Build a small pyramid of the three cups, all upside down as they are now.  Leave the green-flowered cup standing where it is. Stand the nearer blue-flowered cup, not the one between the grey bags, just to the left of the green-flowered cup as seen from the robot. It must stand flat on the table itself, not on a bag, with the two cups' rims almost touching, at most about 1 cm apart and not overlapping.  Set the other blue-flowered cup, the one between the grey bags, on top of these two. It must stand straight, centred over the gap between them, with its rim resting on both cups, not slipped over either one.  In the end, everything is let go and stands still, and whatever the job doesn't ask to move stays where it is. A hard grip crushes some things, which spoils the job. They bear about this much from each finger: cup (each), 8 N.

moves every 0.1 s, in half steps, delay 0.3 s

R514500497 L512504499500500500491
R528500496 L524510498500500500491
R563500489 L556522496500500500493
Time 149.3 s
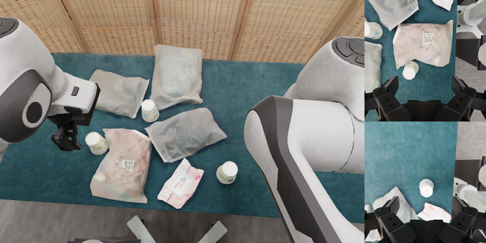C563 R559642301500600500494500400085e550559182 L436643310500600498490498400085e426558194

R585500484 L576530494
R611500478 L600540493
R619500477 L610542492
R613500482 L618546493500496500500
R599500487 L618546493
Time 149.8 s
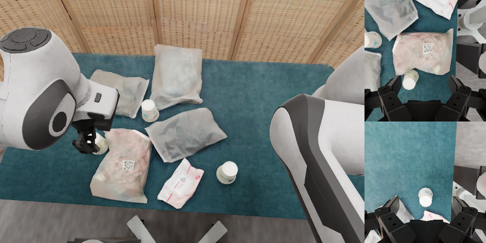C563 R576642298500600500493500400085e550559183 L451649308500600498490498401076e426557197

R576502492 L616544493
R564500491 L616544493
R544500495 L616544493502498500500
R530500498 L618546493
R512502501 L618544491
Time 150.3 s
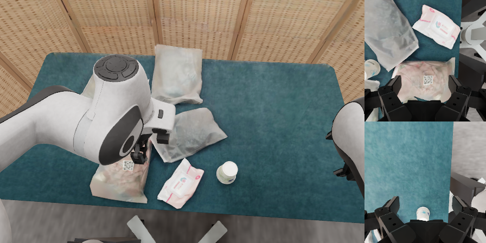C563 R599642294500600500494500400085e550557185 L482660306500600498491498400076e431553209

R506502502 L618542493500498500500
L614544496
L614548496
L610554496500496500500
L606556496
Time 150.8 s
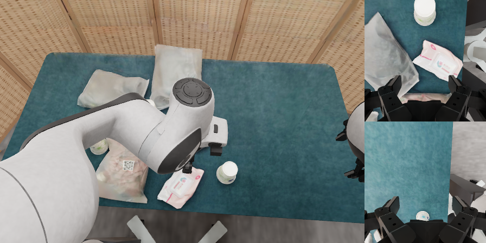C563 R603642293500600500494500400085e551557187 L512672303500600500492500400076e440552229

L588558498
L574556499
L550550500
L536546501
L518534503
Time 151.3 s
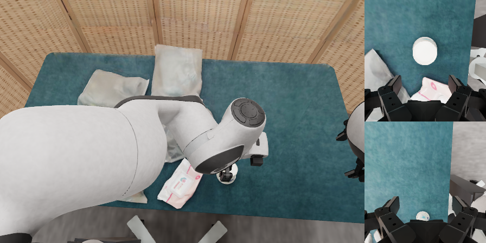C563 R603642293500600500494500400085e551557187 L537686301501600499493499400076e450557252

L512524503
L504510504
L502504502
hold
hold
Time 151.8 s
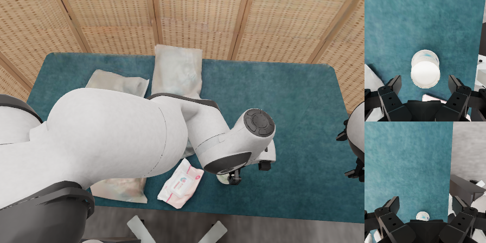C563 R603642293500600500494500400085e551557187 L542694301500600499494499400076e455563261

L500512500
L502522500
L504532500
L504536500
L502526502
L502518502
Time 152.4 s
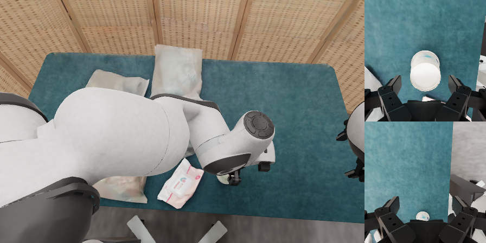C563 R603642293500600500494500400085e551557187 L542698300500600499494499400076e457564262

L502506502
hold
hold
hold
hold
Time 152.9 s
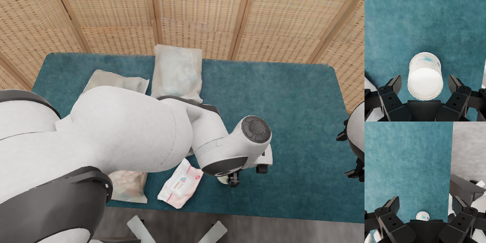C563 R603642293500600500494500400085e551557187 L543702300500600499494499400076e458566265

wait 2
L500502500502498500480
L500504500502498500480
L500506500500500500483
L498506500500500500492
L498504502
L500504500
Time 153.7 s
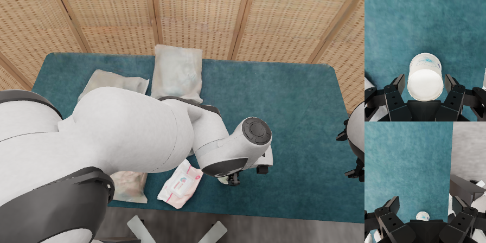C563 R603642293500600500494500400085e551557187 L543702300500600500494500400056e459566265

L500504500
L500504500
L500504500
L500504500
L500506500
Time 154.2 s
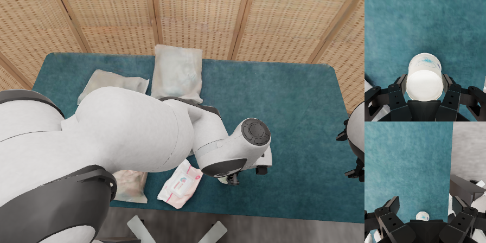C563 R603642293500600500494500400085e551557187 L543703301500600500494500400056e459567265

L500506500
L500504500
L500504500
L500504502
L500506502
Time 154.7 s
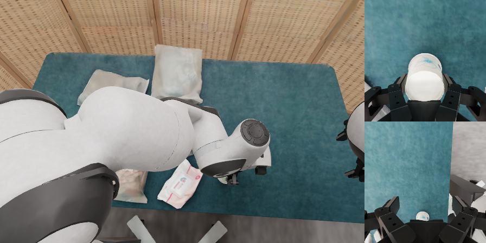C563 R603642293500600500494500400085e551557187 L543705300500600500494500400056e459566265

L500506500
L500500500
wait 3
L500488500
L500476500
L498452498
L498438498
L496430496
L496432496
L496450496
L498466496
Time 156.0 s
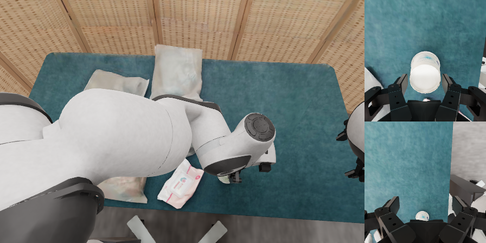C563 R603642293500600500494500400085e551557187 L543693301501600501495501400056e456563261

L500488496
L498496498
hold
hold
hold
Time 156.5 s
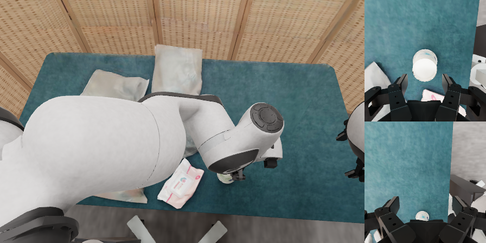C563 R603642293500600500494500400085e551557187 L543686301500600501495501400056e453560255

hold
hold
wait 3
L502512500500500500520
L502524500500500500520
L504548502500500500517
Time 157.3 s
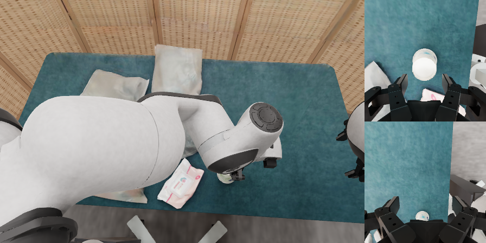C563 R603642293500600500494500400085e551557187 L543686300500600500494500400056e454560256

L504564506502500500509
L504562506
L504548506
L504528504
L504520504
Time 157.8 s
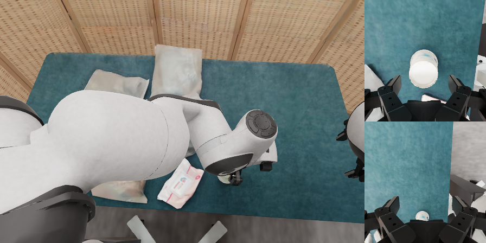C563 R603642293500600500494500400085e551557187 L543697300500600500494500400076e456563261

L504512502
L502506504
L502502504
L502502502
hold
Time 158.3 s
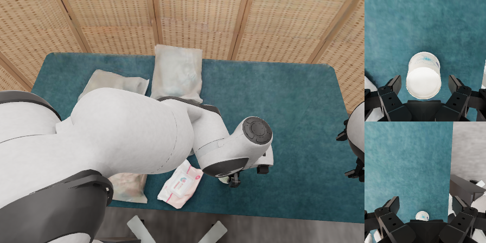C563 R603642293500600500494500400085e551557187 L543701300500600500494500400076e459566264

hold
hold
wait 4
L500502502500500500480
L500504500500500500480
L500506500500500500483
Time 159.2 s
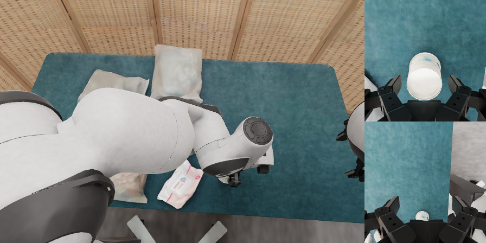C563 R603642293500600500494500400085e551557187 L543701301500600501494501400076e459566264

L500506500500500500491
L500504500
L500504500
L500504500
L500504500
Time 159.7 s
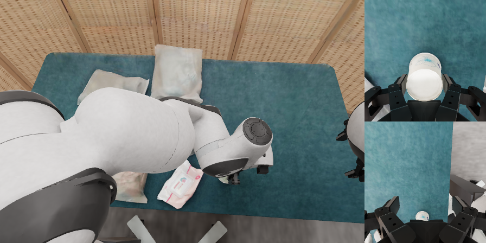C563 R603642293500600500494500400085e551557187 L543703301500600501494501400056e459566265

L500504500
L500504500
L500504500
L500504502
L500504500
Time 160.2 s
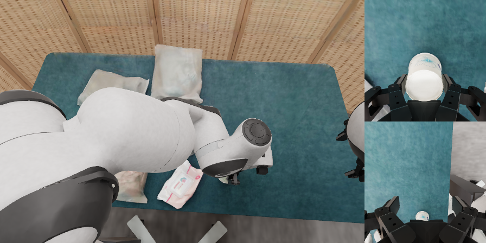C563 R603642293500600500494500400085e551557187 L543704301500600501494501400056e460567265

L500504500
L500506500
L500506500
L500506500
L500500500
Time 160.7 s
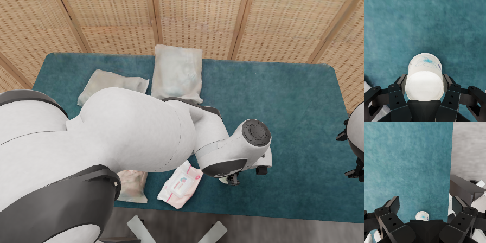C563 R603642293500600500494500400085e551557187 L543704301500600501494501400056e460567265

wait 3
L500492500
L500486500
L498472498
L498462498
L498466498
L496476496
L498490496
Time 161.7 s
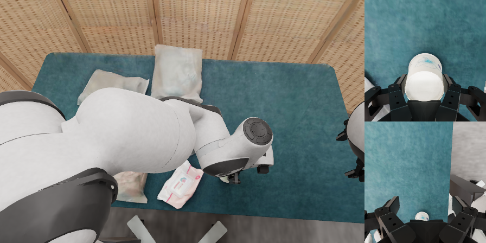C563 R603642293500600500494500400085e551557187 L544700301500600501494501400056e459566264

L498496496
hold
hold
hold
hold
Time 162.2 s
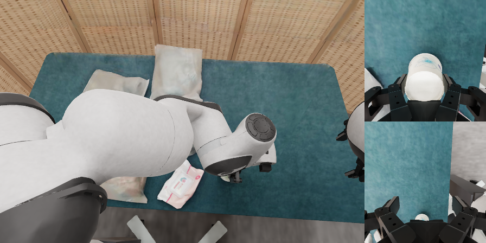C563 R603642293500600500494500400085e551557187 L544697301500600501494501400056e457564262

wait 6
L490488503
L482474503
L457448509
L441432510
L409430515
L391436518
